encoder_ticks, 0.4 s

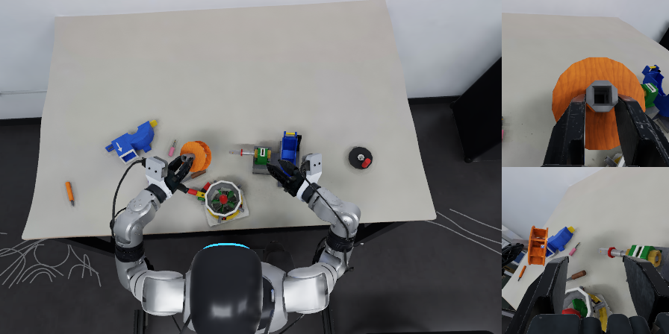R joints -18 -24 -27 -26 99 78 -22, 307 -99 183, 71 66 -25, 42 -68 -60, 43. L joints -13 36 20 -34 -65 66 -3, 326 128 177, 81 -53 -25, -48 -84 24, 20. Camera -10 -36 1051, 34 0 -94, -1 -100 -1
1845,1773,1743,1754,3173,2932,1792,43,1901,2458,2270,1663,1312,2796,2017,20

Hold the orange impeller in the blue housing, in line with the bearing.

1830,1836,1847,1737,3101,2857,1786,44,1918,2327,2014,1692,1551,2533,1906,8
